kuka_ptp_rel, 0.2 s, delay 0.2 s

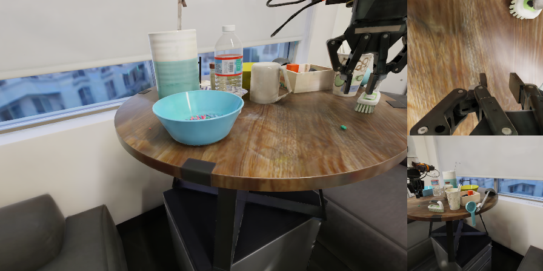R joints 13 -36 -5 -152 -6 115 -110, 347 34 77, 0 -4 -100, -84 -54 2, 30. Camera 197 490 193, 74 -48 -47, -57 -82 -6

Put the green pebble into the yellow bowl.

PTP_REL {A1 0.60, A2 0.50, A3 0.08, A4 -0.77, A5 0.13, A6 1.36, A7 -0.42}
GRIP(29.7)
